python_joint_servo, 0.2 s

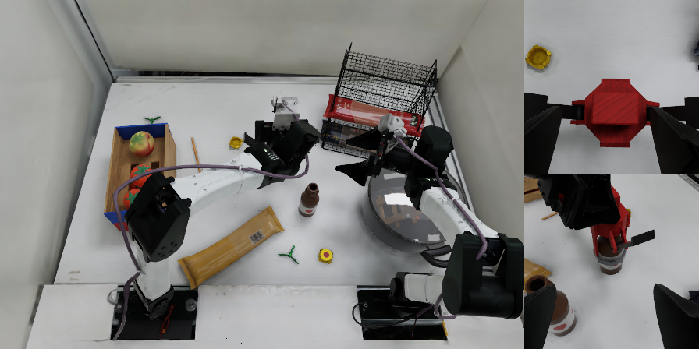R joints -4 75 39 23 -70 -13, 323 -168 206, 40 91 -9, 92 -40 0, 80. L joints -52 107 86 -20 -46 -31, 386 -3 170, 88 4 -47, 3 -100 -2, 75. Camera -155 46 951, 49 -1 -87, 0 -100 1
right.servo_j([-0.065, 1.302, 0.674, 0.399, -1.224, -0.221])
right.gripper.move(0.080)
left.servo_j([-0.900, 1.868, 1.493, -0.352, -0.807, -0.536])
left.gripper.move(0.075)

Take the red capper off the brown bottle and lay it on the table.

left.servo_j([-0.888, 1.876, 1.504, -0.320, -0.775, -0.521])
left.gripper.move(0.074)
